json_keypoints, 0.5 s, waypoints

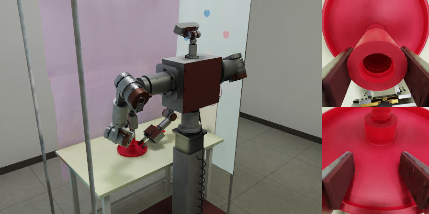R 383 72 22, 14 84 -53, 99 -16 0, 45. L 398 133 115, 0 -1 -100, 94 -34 0, 41. Camera -1038 1079 935, 72 -60 -34, -64 -77 0
{"right": {"points": [367.1, -28.5, 86.1, 351.1, 77.2, 22.4, 415.8, 66.7, 22.5]}, "left": {"points": [398.9, 135.0, 235.0, 427.4, 123.0, 115.0, 369.6, 143.9, 115.0]}}

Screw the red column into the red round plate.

{"right": {"points": [367.1, -28.5, 86.1, 351.5, 77.1, 22.4, 415.4, 66.7, 22.5]}, "left": {"points": [397.9, 135.5, 208.5, 422.3, 117.3, 88.6, 372.3, 151.0, 88.4]}}
